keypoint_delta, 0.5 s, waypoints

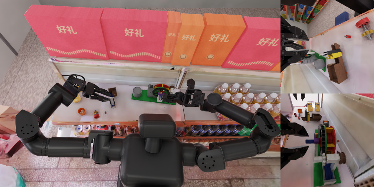R 173 964 555, -64 68 36, 70 71 -11, 29. L -201 913 536, 79 61 -1, 3 -2 100, 28. Camera 1088, 1 85 53, 100 -1 0

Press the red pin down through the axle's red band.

R500500500497497501503503500 L439595489481524460465523471
